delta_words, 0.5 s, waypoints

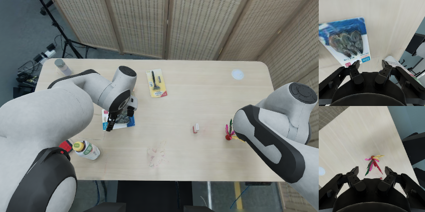R 369 714 199, 0 100 0, -52 0 -86, 85. L -232 821 249, -38 86 -34, 5 -35 -93, 73. Camera 882, 1 92 38, 100 -1 0

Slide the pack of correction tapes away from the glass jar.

R right 31 up 93 near 74 tipaway 0 close 1 L up 1 tipaway 1 open 1
